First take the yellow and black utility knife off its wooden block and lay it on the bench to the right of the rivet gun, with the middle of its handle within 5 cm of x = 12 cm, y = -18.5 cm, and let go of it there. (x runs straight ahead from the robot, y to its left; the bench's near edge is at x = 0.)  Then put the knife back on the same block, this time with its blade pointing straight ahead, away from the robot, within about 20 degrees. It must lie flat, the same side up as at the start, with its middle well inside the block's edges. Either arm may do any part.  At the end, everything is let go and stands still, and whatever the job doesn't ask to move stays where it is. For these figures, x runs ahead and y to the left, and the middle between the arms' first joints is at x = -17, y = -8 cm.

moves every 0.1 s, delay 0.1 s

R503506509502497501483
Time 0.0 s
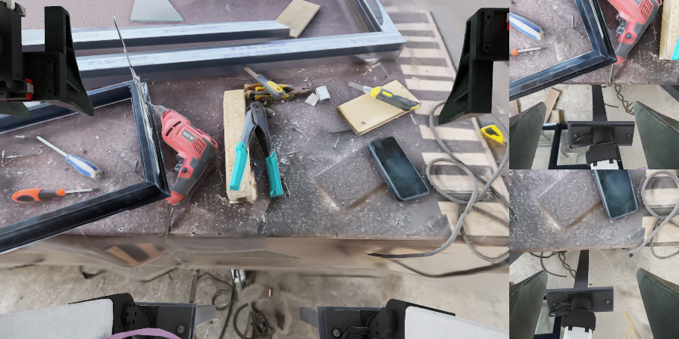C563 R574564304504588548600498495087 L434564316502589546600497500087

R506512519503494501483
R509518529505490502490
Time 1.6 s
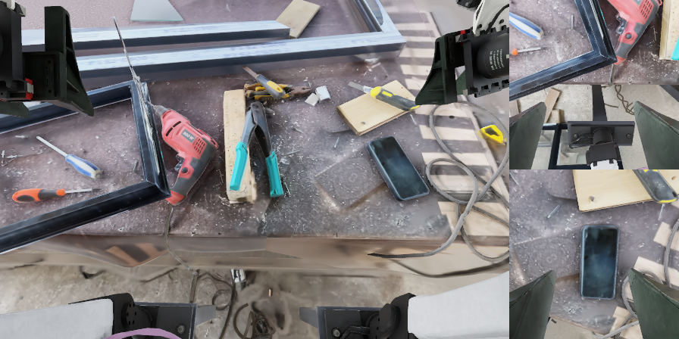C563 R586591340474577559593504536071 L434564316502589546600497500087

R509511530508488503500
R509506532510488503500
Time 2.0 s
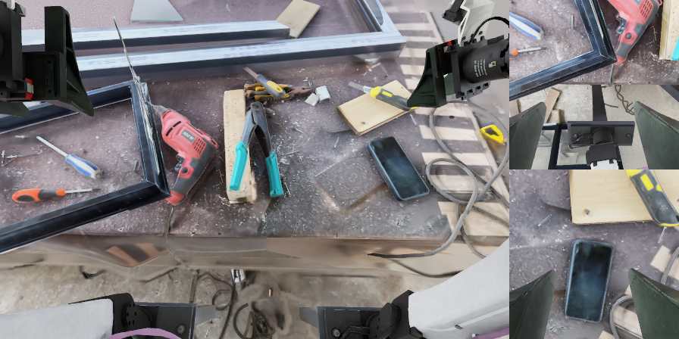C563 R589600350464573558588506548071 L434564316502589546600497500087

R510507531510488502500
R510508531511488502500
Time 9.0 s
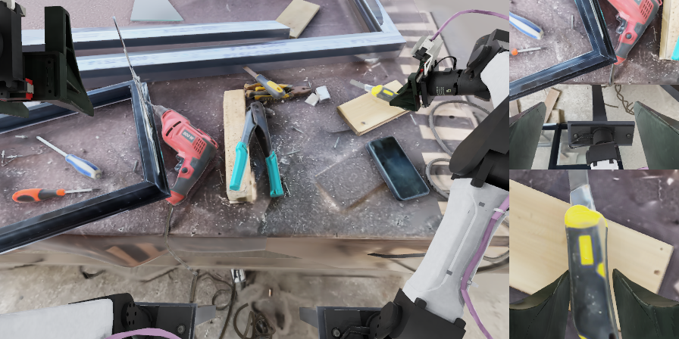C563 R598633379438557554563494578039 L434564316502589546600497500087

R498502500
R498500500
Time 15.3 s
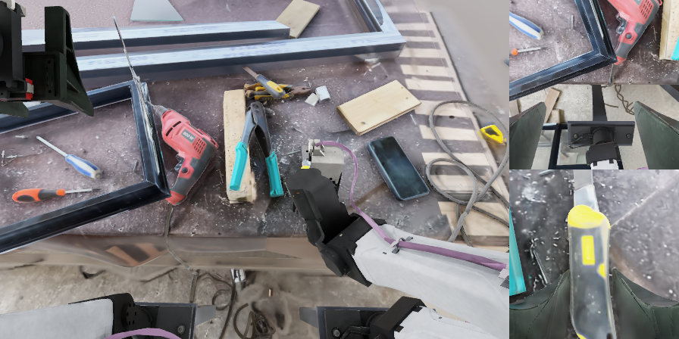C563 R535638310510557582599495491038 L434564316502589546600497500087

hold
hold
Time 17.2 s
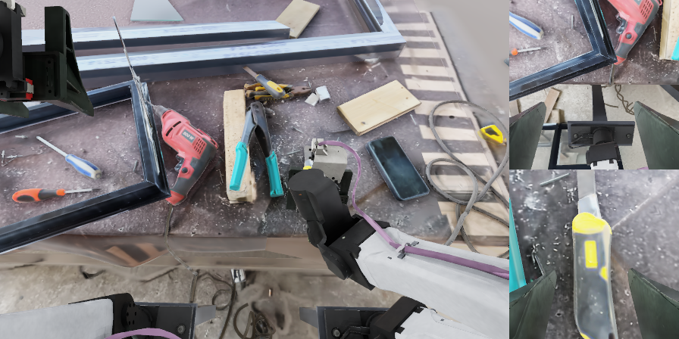C563 R534634311509552585600498490070 L434564316502589546600497500087

R496478506507500505500
R498485504505500503500
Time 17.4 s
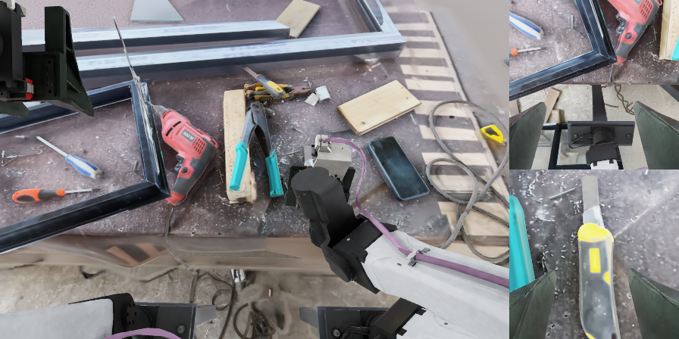C563 R533631312508549587600501490070 L434564316502589546600497500087

R499490503503500502500
R499494502
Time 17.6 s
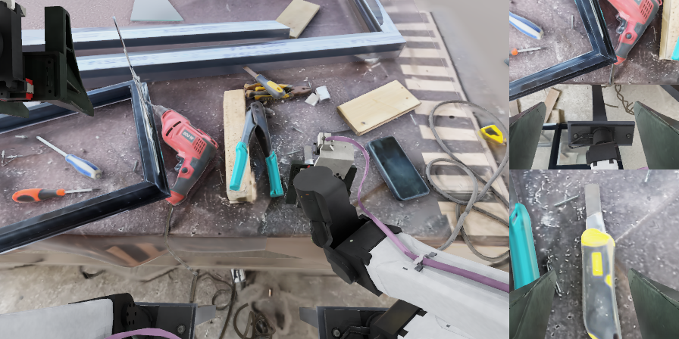C563 R533630313507548587600502490070 L434564316502589546600497500087

R499495501
R499495502
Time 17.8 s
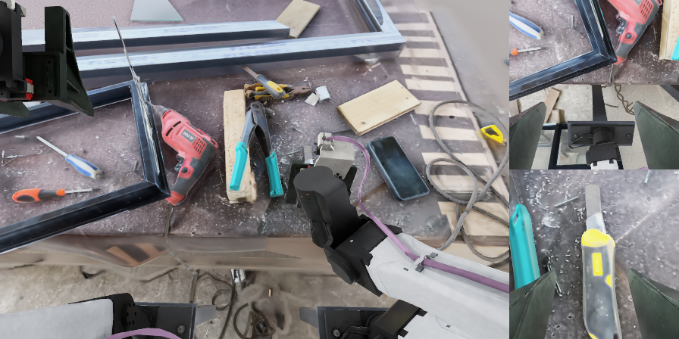C563 R533629313507548587600503490070 L434564316502589546600497500087

R499495502
R499497501
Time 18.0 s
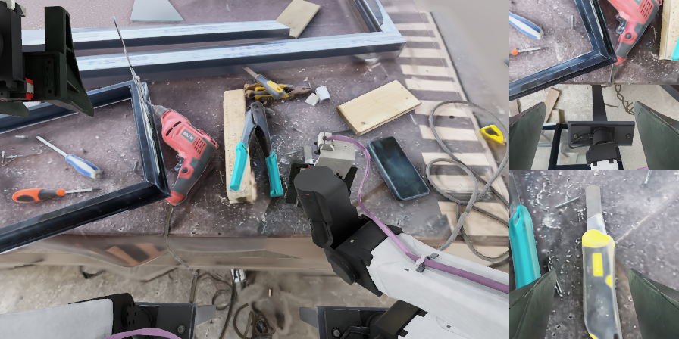C563 R533629313507548588599503490070 L434564316502589546600497500087

R500497501
R500498501
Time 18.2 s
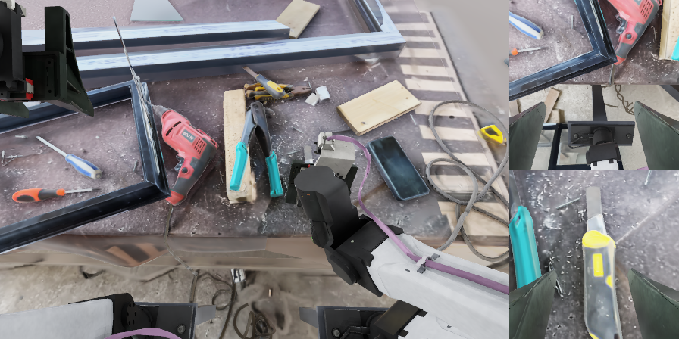C563 R533629313507547588599503490070 L434564316502589546600497500087

hold
hold
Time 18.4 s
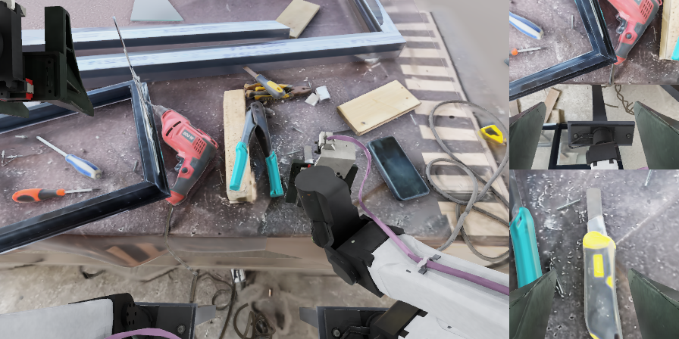C563 R533628313507547588599503490070 L434564316502589546600497500087

hold
R503506500497499499500
R505511499495499498500
R504516498493498497500
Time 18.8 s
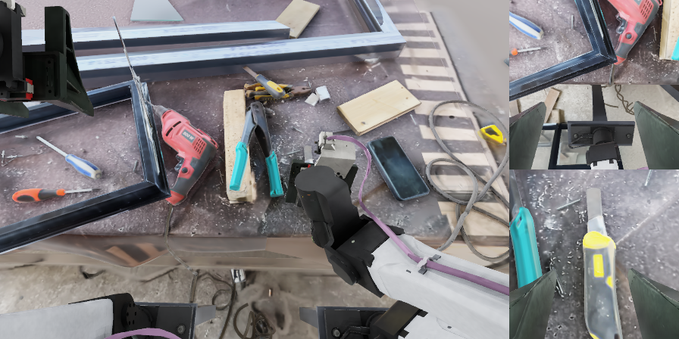C563 R533629313507548587599503490070 L434564316502589546600497500087

R504520498492497497500
R503520497492497497500
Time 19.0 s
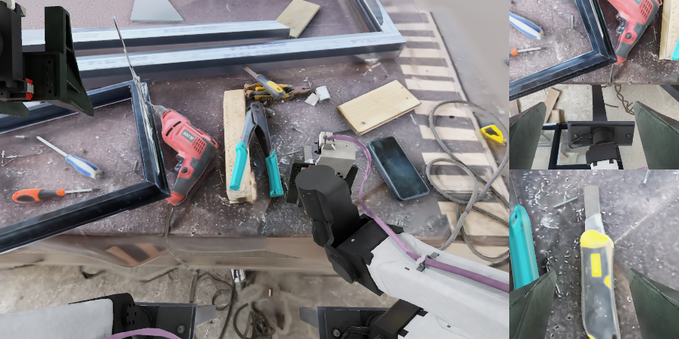C563 R534631313508550586600501490070 L434564316502589546600497500087

R501518498493497498500
R500516498494497498500
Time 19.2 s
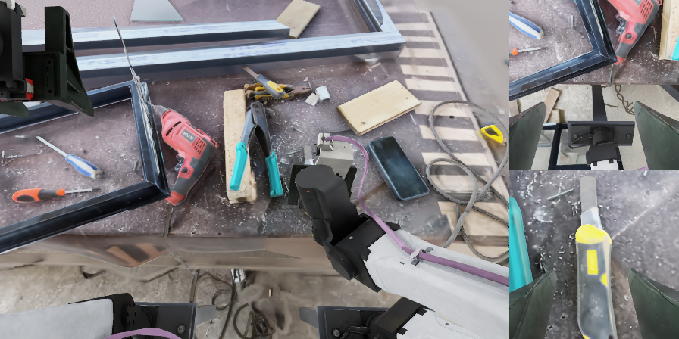C563 R534634312508553584600499491070 L434564316502589546600497500087

R500515499495498499500
R500513499497498500500
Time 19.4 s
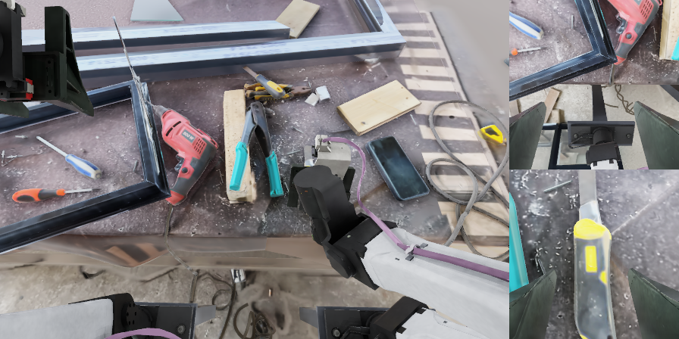C563 R534635312507554584600499492070 L434564316502589546600497500087

R500512499497499500500
R501512498497499499500
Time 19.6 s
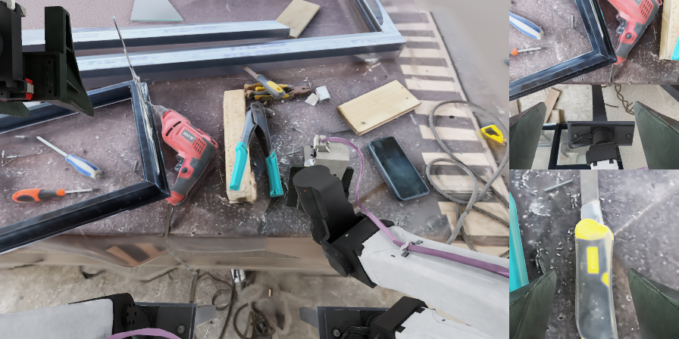C563 R534635312507554584600499492070 L434564316502589546600497500087

R502511497496499499500
R502509497497499499500
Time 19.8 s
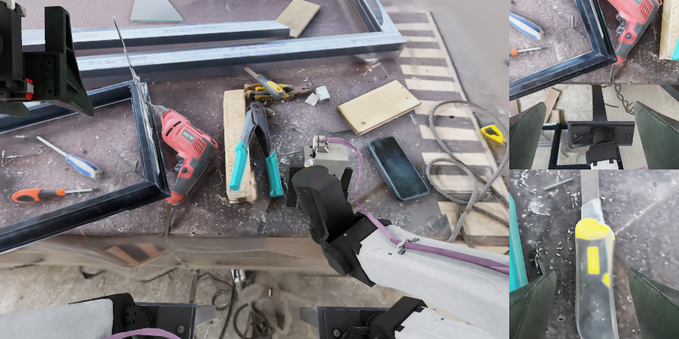C563 R534636312507554584600499492070 L434564316502589546600497500087

R502508497497499500500
R502508497497499500500
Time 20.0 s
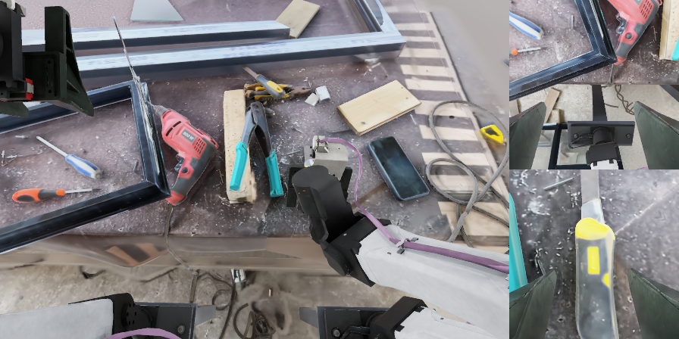C563 R534636312507554584600499492070 L434564316502589546600497500087

R502508497497499500500
R501507497
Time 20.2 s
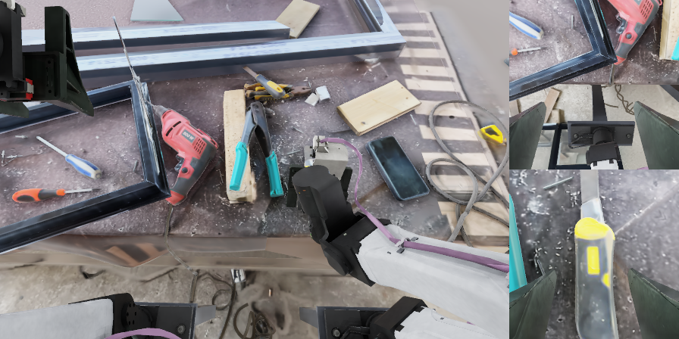C563 R534637312507555583600499492070 L434564316502589546600497500087

R501505497
R501503498
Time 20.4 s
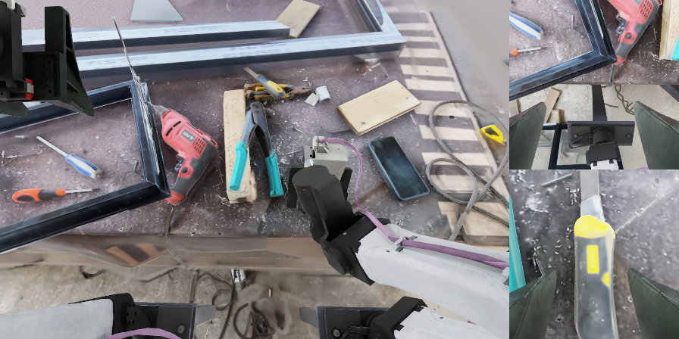C563 R534637312506556583600499493070 L434564316502589546600497500087

R502503498
R502502498
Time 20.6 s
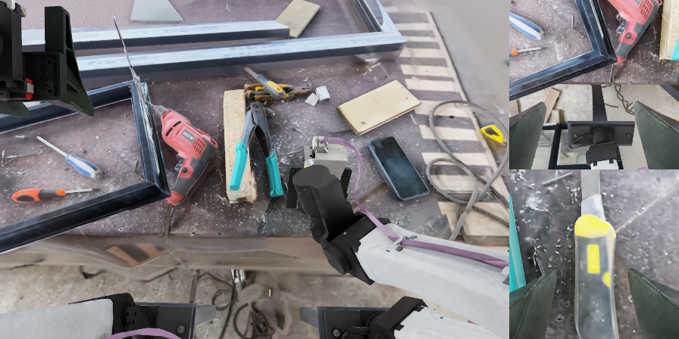C563 R534637312506556583600499493070 L434564316502589546600497500087

R502502498
R501502498
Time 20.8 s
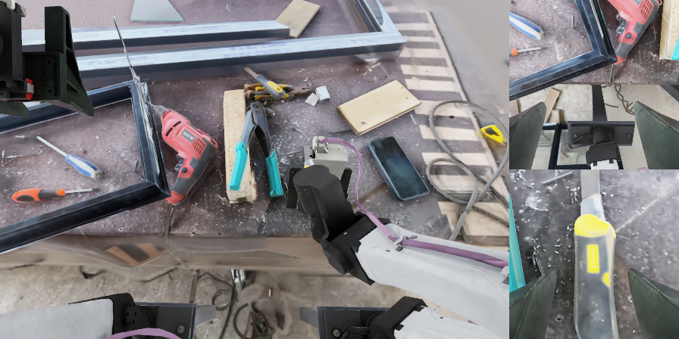C563 R534638312506556582600499493070 L434564316502589546600497500087

R501501499
hold
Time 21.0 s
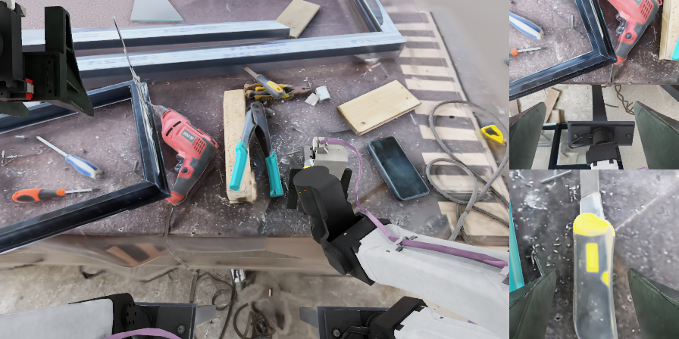C563 R534638312506556582600499493070 L434564316502589546600497500087

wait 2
R500500500500500499462
R500500500500500499462
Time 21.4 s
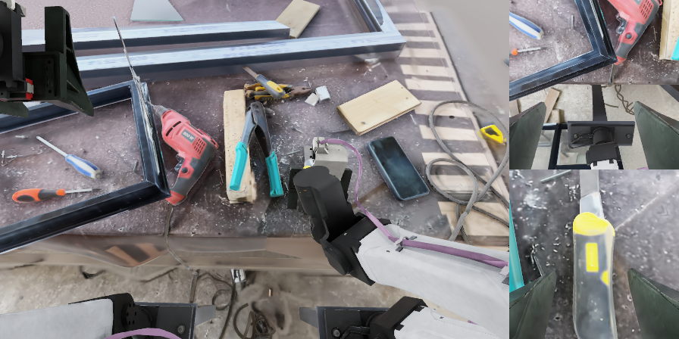C563 R534638312506556582600499493055 L434564316502589546600497500087

R500500500500500499478
R500500500500500500495
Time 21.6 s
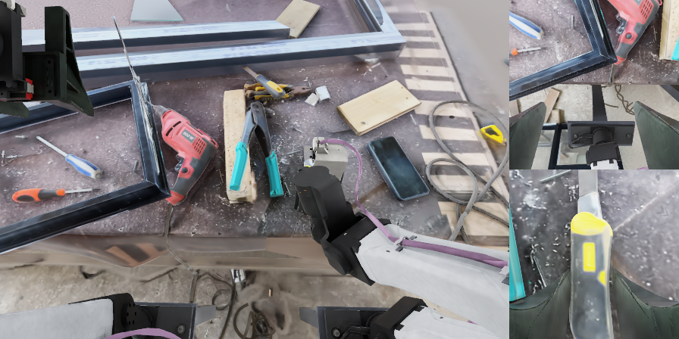C563 R534638312506556582600499493038 L434564316502589546600497500087

R500500500500500500495
R500500500500500500495
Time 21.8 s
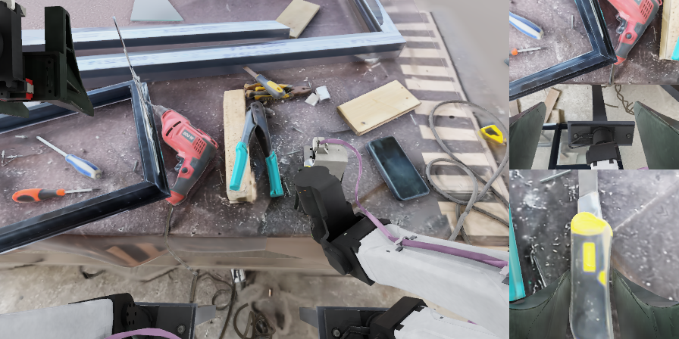C563 R534638312506556582600499493038 L434564316502589546600497500087

R500500500500500500504
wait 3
R498489503504500502506
R496478507508500504500
R496459516507500504500
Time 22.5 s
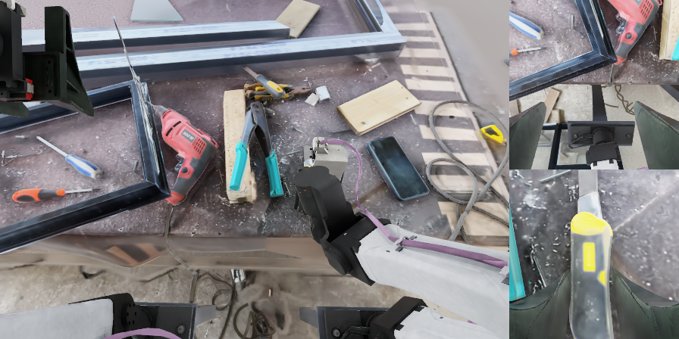C563 R534637312506556583600499493038 L434564316502589546600497500087

R496442524506499504500
R503442537506499504500
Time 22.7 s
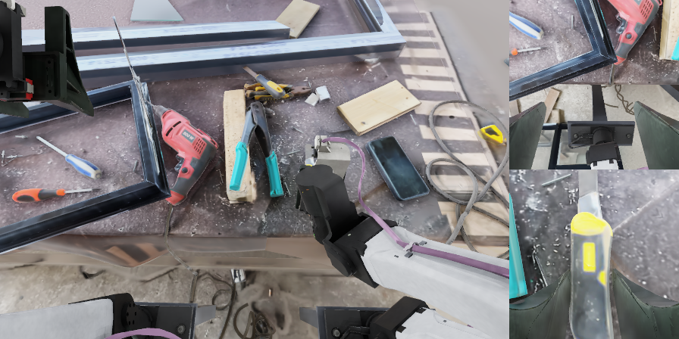C563 R536631314507557582600498492038 L434564316502589546600497500087

R507447545508498505500
R515462542505497503500
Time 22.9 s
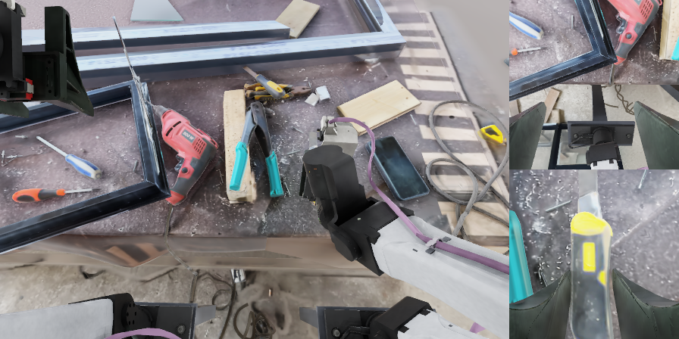C563 R538625320507554584600501491038 L434564316502589546600497500087

R509475528503495501500
R510482528502494501500
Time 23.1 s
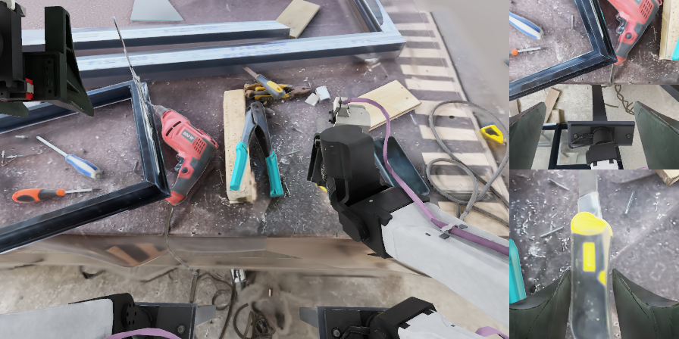C563 R542622324508554584600501490038 L434564316502589546600497500087

R514486531502494501500
R521486538502495501500
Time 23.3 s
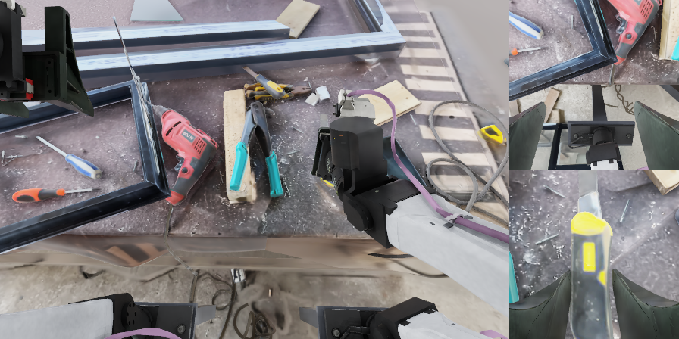C563 R545623327508556583600500491038 L434564316502589546600497500087

R512484532503495501500
R512482533504494502500
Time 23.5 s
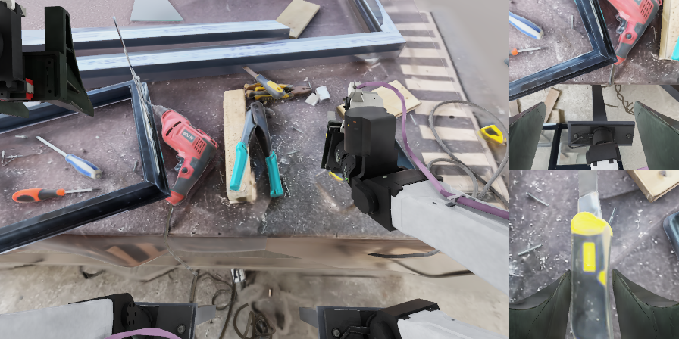C563 R550624331508558581600499491038 L434564316502589546600497500087

R516482536505494502500
R523483541505495501500
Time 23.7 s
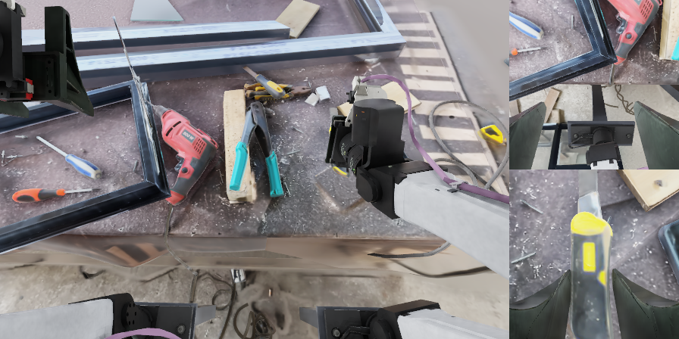C563 R555624335507558581600500492038 L434564316502589546600497500087

R515483533505495501500
R514482534505494501500
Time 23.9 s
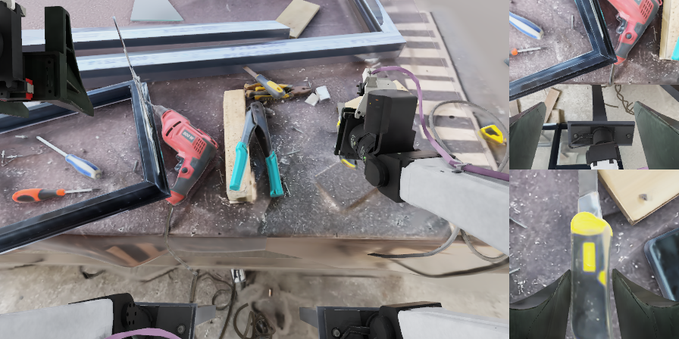C563 R558625339507559580600499492038 L434564316502589546600497500087

R517482537505494501500
R525483542505495500500
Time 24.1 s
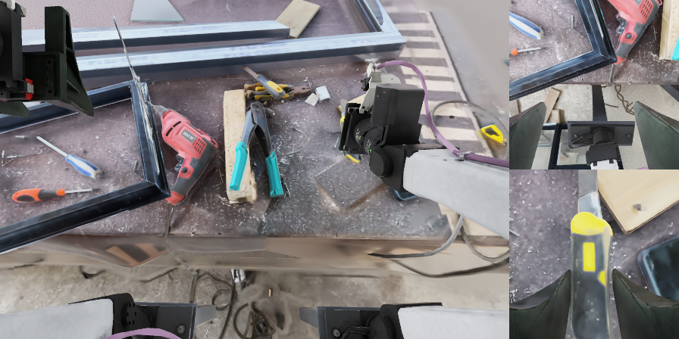C563 R562624344506559581600500493038 L434564316502589546600497500087

R518484532505495500500
R517485531504495500500
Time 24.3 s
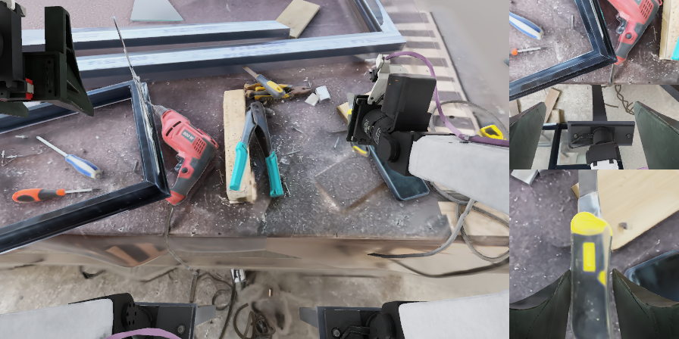C563 R566625347506559581600499493038 L434564316502589546600497500087

R519484535504495501500
R526484540504495500500
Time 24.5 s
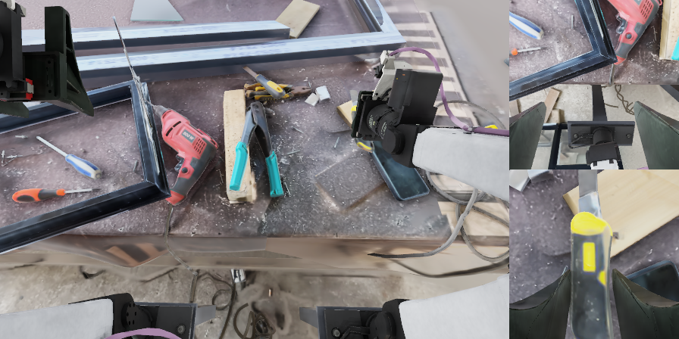C563 R571625352505559580600499494038 L434564316502589546600497500087

R520485531504496500500
R519487531504495500500
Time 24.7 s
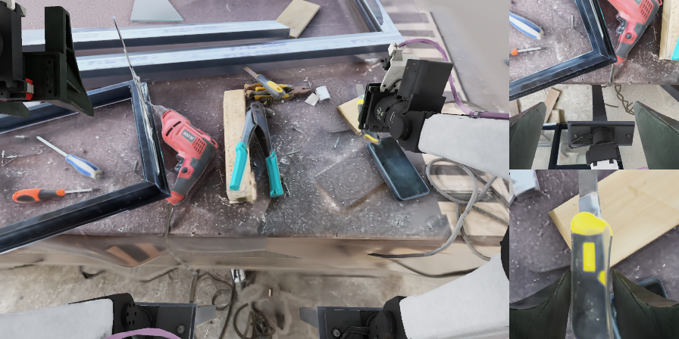C563 R575625356505560580600499494038 L434564316502589546600497500087

R520488534504495501500
R527488539504495501500
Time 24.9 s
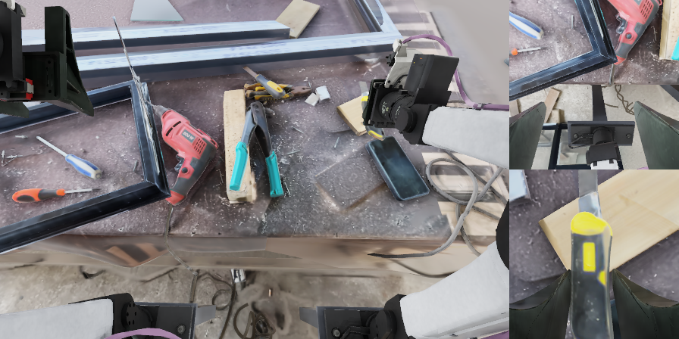C563 R579626361504560580600499495038 L434564316502589546600497500087

R520487530504496501500
R517492528505496500500
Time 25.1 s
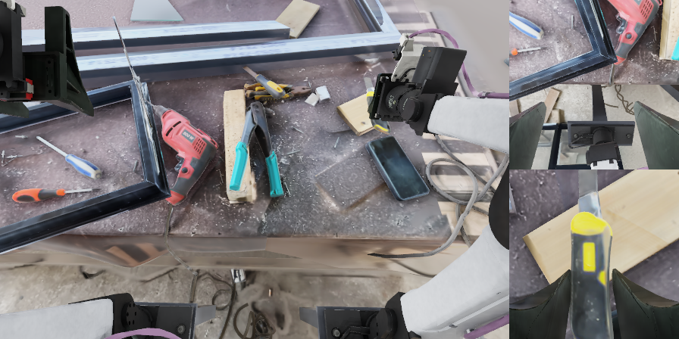C563 R583627364504560580600499495038 L434564316502589546600497500087

R514496527505496500500
R516500527505496501500
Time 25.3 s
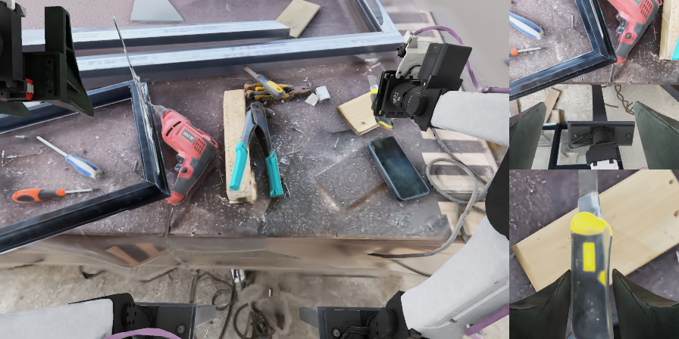C563 R585628366503560580600499496038 L434564316502589546600497500087

R516498525505497501500
R512492524506497500500
